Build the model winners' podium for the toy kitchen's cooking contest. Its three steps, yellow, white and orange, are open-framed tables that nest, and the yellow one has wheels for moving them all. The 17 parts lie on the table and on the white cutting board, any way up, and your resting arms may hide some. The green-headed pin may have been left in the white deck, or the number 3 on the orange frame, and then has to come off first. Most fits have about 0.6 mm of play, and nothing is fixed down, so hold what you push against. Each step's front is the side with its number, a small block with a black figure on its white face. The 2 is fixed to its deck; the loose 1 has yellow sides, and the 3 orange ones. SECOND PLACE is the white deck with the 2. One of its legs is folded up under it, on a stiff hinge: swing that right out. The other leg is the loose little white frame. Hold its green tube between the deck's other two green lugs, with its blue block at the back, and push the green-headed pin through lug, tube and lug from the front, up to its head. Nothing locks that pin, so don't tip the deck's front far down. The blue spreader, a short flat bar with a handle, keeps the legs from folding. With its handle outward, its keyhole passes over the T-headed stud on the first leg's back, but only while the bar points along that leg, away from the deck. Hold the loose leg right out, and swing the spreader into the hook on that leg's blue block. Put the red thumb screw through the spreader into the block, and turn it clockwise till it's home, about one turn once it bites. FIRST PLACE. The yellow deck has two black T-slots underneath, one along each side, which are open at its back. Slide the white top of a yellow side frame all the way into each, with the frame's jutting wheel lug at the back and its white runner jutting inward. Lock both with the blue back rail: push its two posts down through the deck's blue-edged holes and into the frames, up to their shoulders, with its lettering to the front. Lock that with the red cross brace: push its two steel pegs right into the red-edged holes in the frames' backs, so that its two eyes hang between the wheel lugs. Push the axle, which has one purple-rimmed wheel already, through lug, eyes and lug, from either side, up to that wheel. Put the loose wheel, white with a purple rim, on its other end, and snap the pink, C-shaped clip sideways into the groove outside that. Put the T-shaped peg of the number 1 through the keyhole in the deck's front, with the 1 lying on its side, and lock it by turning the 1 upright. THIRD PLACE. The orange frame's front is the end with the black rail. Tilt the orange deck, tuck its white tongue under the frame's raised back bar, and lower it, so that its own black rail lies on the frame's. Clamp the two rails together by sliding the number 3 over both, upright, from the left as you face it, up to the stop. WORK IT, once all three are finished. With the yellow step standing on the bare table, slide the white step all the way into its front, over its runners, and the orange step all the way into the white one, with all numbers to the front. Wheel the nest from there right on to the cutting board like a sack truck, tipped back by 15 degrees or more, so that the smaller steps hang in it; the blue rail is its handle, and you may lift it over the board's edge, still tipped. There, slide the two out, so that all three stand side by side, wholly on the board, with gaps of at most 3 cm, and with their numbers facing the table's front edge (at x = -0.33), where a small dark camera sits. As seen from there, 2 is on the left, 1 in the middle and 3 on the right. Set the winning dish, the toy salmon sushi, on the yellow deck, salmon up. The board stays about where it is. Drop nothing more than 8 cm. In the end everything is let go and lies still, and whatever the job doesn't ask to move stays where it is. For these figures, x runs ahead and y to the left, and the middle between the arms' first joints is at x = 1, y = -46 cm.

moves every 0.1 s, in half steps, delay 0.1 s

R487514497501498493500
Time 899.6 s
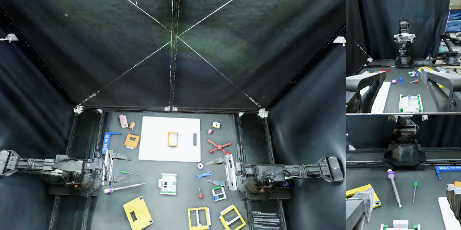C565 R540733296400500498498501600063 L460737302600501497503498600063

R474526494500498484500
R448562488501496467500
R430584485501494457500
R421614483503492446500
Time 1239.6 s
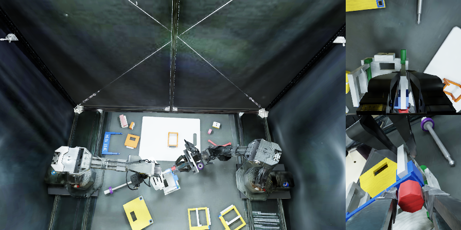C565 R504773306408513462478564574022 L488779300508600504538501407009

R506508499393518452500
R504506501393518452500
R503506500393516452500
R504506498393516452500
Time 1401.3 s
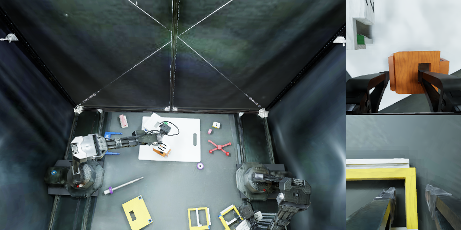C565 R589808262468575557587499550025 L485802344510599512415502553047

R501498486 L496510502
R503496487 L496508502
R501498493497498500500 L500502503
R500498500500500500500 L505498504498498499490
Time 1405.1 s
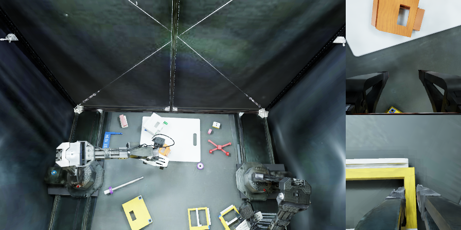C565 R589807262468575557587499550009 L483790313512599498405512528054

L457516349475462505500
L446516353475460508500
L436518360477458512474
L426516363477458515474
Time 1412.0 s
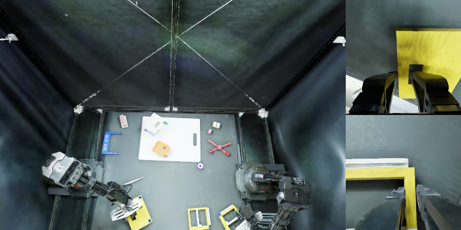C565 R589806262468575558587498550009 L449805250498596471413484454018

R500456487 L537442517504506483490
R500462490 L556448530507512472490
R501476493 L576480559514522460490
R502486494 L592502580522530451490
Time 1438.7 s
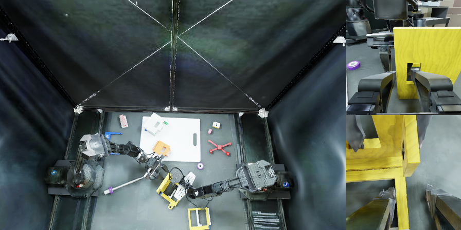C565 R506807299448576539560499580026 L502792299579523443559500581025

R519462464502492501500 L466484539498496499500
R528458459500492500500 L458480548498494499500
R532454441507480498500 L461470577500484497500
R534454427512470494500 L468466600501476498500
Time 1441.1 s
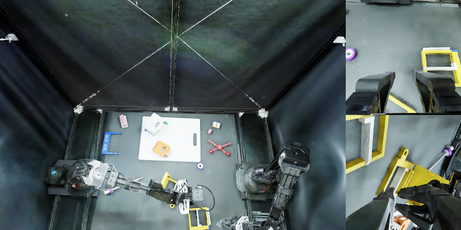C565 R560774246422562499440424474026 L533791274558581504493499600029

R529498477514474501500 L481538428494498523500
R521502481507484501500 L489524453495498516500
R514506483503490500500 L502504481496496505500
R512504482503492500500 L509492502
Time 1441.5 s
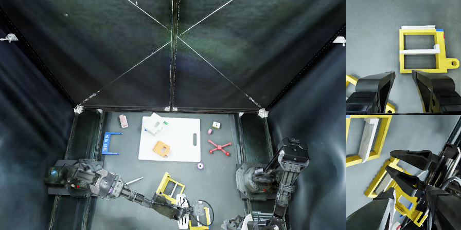C565 R563773245421562496444426462026 L528800260545589502493501600029

R509504482503494500500 L513486513
R507504482503494500500 L512484520
R508504481503494500500 L512484517
R508502481502494501500 L512484517
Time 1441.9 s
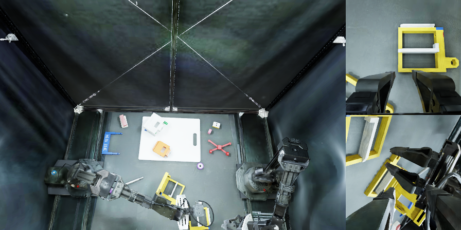C565 R563773245421561496445426461026 L527801259544590502493501600029

R508504481500492500500 L510484516
R509504479500492500500 L510484516
R509504479501494498500 L510482516
R509504482501494498500 L513484516
R507504482501494498500 L510484516
R508502481502494501500 L510484516
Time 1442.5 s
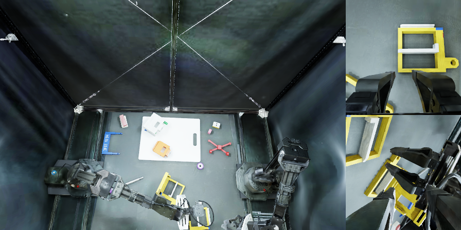C565 R563773245421561496445426461026 L527800259544590502493501600029

R509504479500494500500 L511484514
R508502481500494500500 L510482516
R508504481501494498500 L510484516
R508504481501494498500 L510484516
R509504479501492498500 L510486516
R509502479500494500500 L510484516
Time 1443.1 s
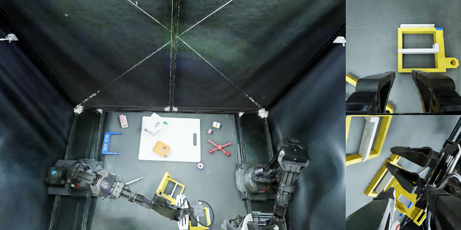C565 R563773245421561496445426461026 L527800259544590502493501600029

R508502481500494500500 L512484517
R509502479500494500500 L510484516
R508502481500494500500 L508486512
R508502481500494500500 L508486506
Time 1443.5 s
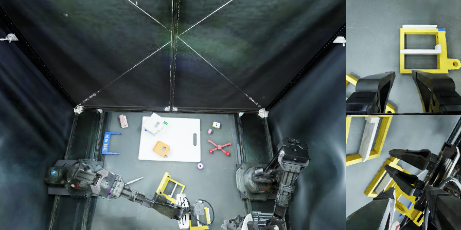C565 R563773245421561496445426461026 L528801260544590502492501600029

R506502479500494500500 L508486506
R508502481500494500500 L506484505
R508504481500494500500 L506486505
R508502481500494500500 L508486506
R508502481500494500500 L508484506
R508502481500494500500 L506486505
R508502481500494500500 L506486505
R508504481500494500500 L506484505
R508504481500494500500 L506484505
R509504479500494500500 L506486505
R508504481501494498500 L507486503
R508504481501494498500 L506490502
R508504481501494498500 L504492501
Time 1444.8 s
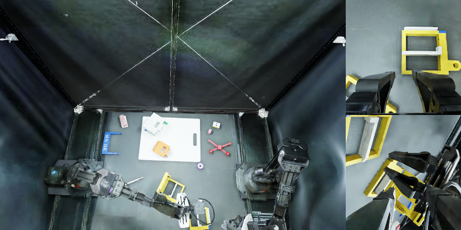C565 R563773245421561496445426461026 L528800261545589502491502600029

R508502481502494501500 L503494500
R508502481502494501500 L503494497
R508502478500494500500 L501494498
R508504481500494500500 L501494498
R509504479500494500500 L503496497
R508502478500492500500
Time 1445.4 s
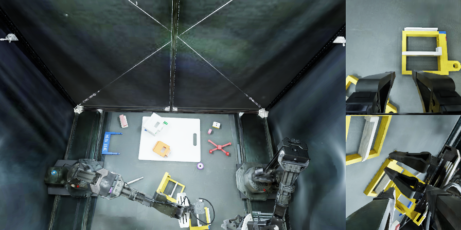C565 R563773245421561496445426461026 L528799261545589502491502600029

R509504479501492498500 L503496500
R509502479500494500500 L503496500
R509502479500494500500 L503496497
R508504481501494498500 L501496498
R508504481501494498500 L507502498502500501500
R509502479500492500500 L514504499
R509502479500494500500 L522520502
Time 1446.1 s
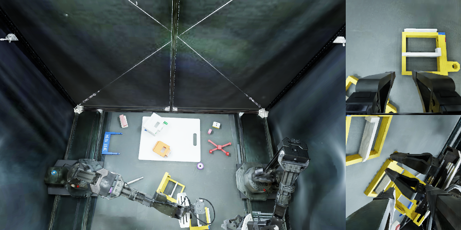C565 R563773245421561496445426461026 L529798261546589502491502600029

R509502479500494500500 L522548508502500501500
R508504481500494500500 L519556508
R508504481500494500500 L517554508
R509502479500494500500 L512544504
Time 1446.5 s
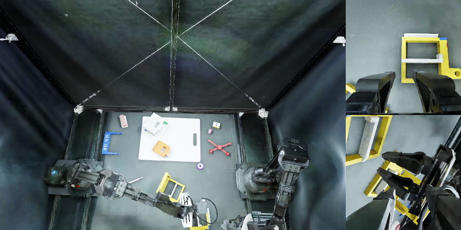C565 R563773245421561496445426461026 L533801262547588502491502600029

R508504481501494498500 L510540503
R509502479500494500500 L506534502
R508504481501494498500 L506530502
R509502479500492500500 L503526503
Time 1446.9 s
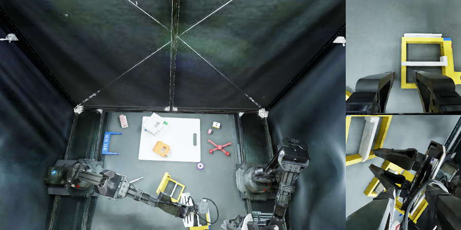C565 R563773245421561496445426461026 L535805262547588502491502600029

R508504481501494498500 L500524503
R509502479500494500500 L500520503
R509502479500494500500 L499522504
R508504481500494500500 L495520503
R508504481500494500500 L490522502503500505500
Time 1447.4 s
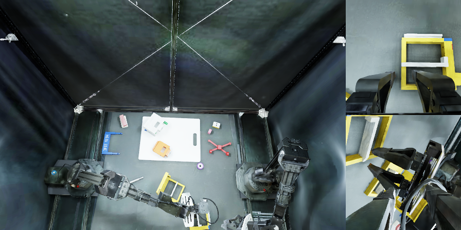C565 R563773245421561496445426461026 L535805262547588502491502600029

R508502481500492500500 L490520502
R508504481501492498500 L490516500
R508504481500494500500 L491516498
R508502481500494500500 L493516499
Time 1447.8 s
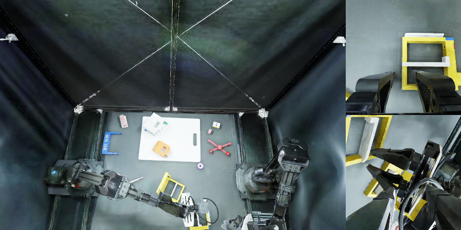C565 R563773245421561496445426461026 L535806262546589503491502600029

R509504482501494498500 L493516499
R508504483503494500500 L493518499
R508502481502494501500 L493516499
R508502481500494500500 L494512498
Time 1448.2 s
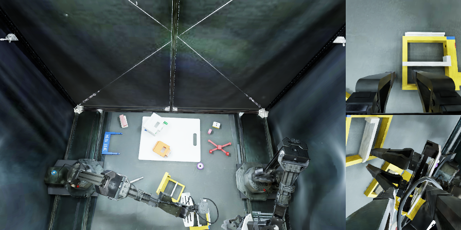C565 R563773245421561496445426461026 L535806262546589503491501600029

R508502481500494500500 L493514499
R508504481500494500500 L494510498
R508504481500494500500 L496508499
R508504481501494498500 L494508498
R509506482501494498500 L494508498
R509504479501494498500 L495508496
R509504479500494500500 L496508499
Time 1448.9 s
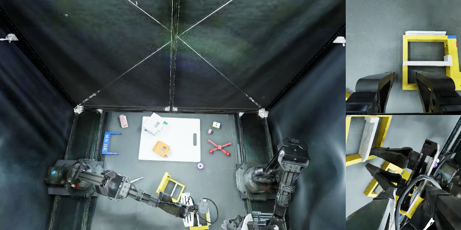C565 R563773245421561496445426461026 L534807262546589503491501600029

R509502479500494500500 L496506499
R508502481500494500500 L496508499
R508502481500492500500 L495508496
R508502481502494501500 L496508499
R508504481503494500500 L497508497
R509504479501494498500 L491518492
R508504481500494500500 L487528487500502503500
R509504479500492500500 L489526488
R509504479500492500500 L489520491
R508504481501494498500 L490514490500502503471
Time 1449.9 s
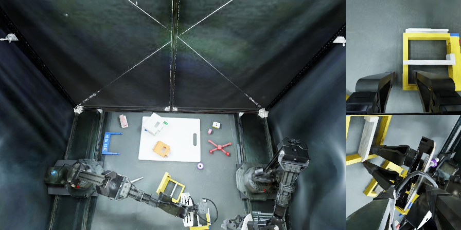C565 R563773245421561496445426461026 L534809262546589503492501600029

R508504483501494498500 L489514491500500503471
R508504483 L490512490500500503484
R509502479500494500500 L489514488500502503493
R507502482502494501500 L489514488499502504493
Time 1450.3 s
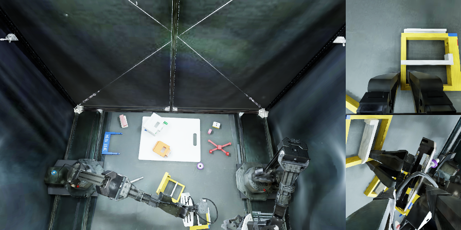C565 R563773245421561496445426461026 L534809262546589503491501600009

R509504479501494498500 L489514488499502504493
R508504481500494500500 L490514490
R508504481500494500500 L490512490
R508502481500494500500 L490512490
R509504482501494498500 L489514491
R508502481501494498500 L490512490
R508504481501494498500 L490512490
R509502479500494500500 L490512490
R508502478500494500500 L489514491
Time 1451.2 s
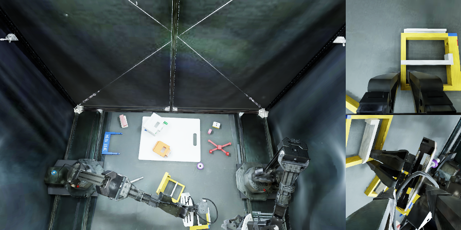C565 R563773245421562496444427461026 L534809262546589503492501600009

R509502479500492500500 L494506495499500502492
R508502481500494500500 L497498497
R508502481500494500500 L498496496
R508502481500494500500 L498498496
R508502481500494500500 L497500495
R508502481500494500500 L497498495
R509502479500494500500 L497498495
R508502481500494500500 L497498495
R508502481500494500500 L497500495
R508502481500494500500 L497500495
R508504481500494500500 L497498495
R508504481500494500500 L497500495
R509502479500494500500 L497498495
R508504481500494500500 L497500495
R508502481500494500500 L498498493
R508504481501494498500 L497500495
R508504481500494500500 L497498495
R515504466501490498500 L502480488498500499492
R522506454501486498500 L505462481497502495492
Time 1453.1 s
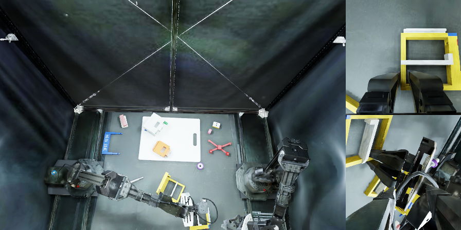C565 R563773245421561496445426461026 L534809262545589503492501600009

R520504457501486498500 L505442484
R517500463500488500500 L505424484497502495492
R512498469500490500500 L511408499504510488492
R511500470500492500500 L514406514510516485492
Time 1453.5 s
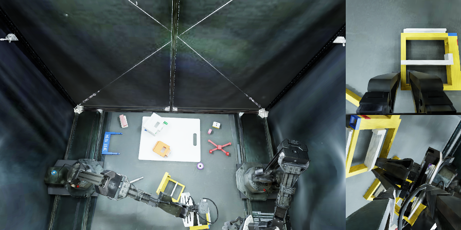C565 R564774243422562495445427459026 L534804262545589503492501600009

R510498472498492499500 L528400525519532474492
R511500473500492500500 L534400531526542467492
R511498473500492500500 L539398537533548460492
R511500473500492500500 L538396539538552456492
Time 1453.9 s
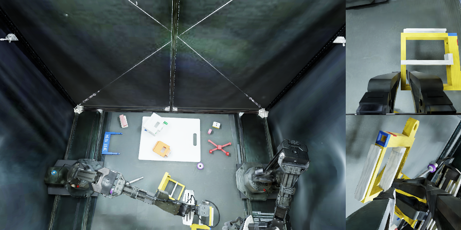C565 R564774243422562495445427459026 L538790266557582503513487598009

R511500473500492500500 L533394532541554456492
R511500473500492500500 L525392526544554456492
R510498475498492499500 L517394517544554458492
R511498473498492499500 L510394510547554458492
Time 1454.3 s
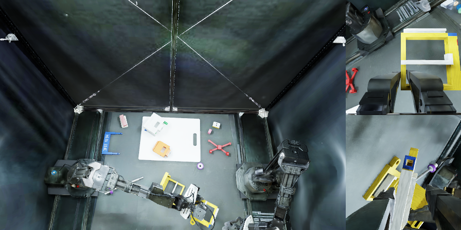C565 R564774243422562495445427459026 L544775271576565500537456582009

R510498475498492499500 L503402505546552460492
R510500475499492502500 L500408500546550460492
R510498475499492502500 L505422491546550460492
R510498478500494500500 L508436481547550461492
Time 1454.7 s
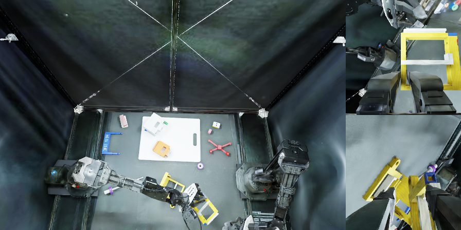C565 R564774242422562494445427459026 L545762271587549491546429553009

R512500476498494499500 L518462468547552464492
R513500474498492499500 L523478459547552464492
R512500476500492500500 L518498453548554467492
R512500476500492500500 L513510449546556468492
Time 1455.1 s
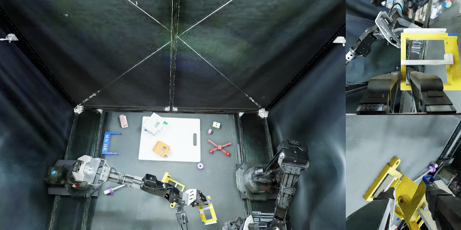C565 R564774243422562495445427459026 L548753266591534475537408512009

R510500475500492500500 L500516446545558470492
R510500475498492499500 L491522444544558471492
R510498475499492502500 L478534444543560473492
R510496475499492502500 L470538445541562474492
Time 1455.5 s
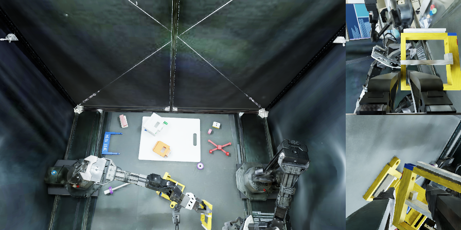C565 R564774242422562494445427459026 L547757255582528450513406469009

R493500484501492508500 L465546454535554479492
R476504491506494515500 L468540464529548483492
R450502488509488528500 L478528480519532489492
R433498481511482537500 L486518486509520495492
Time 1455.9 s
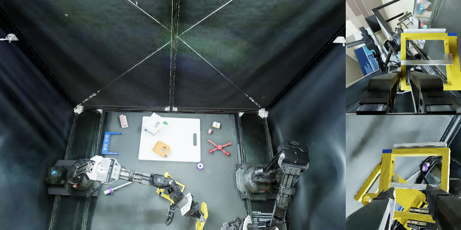C565 R561773242418556494451424458026 L541765247566532433488416447009

R431500475513474541500 L497508495501508498492
R437502467514470540500 L501504498
R458508466513472529500 L504500501
R475510467509476518500 L506498505
